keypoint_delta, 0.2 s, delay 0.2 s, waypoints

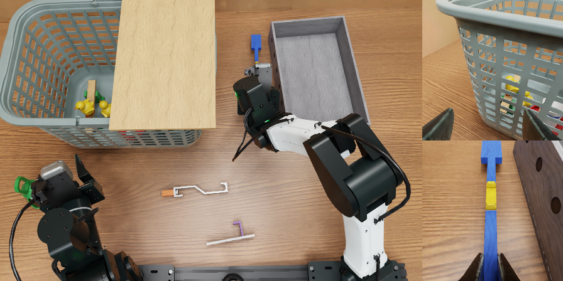R 92 853 455, 6 59 80, 100 -6 -3, 10. L -315 677 194, -41 21 89, 91 -1 42, 51. Camera 895, -3 94 34, 100 4 0

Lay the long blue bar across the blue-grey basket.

R506387469480440529460446533 L522434497556549484561500539
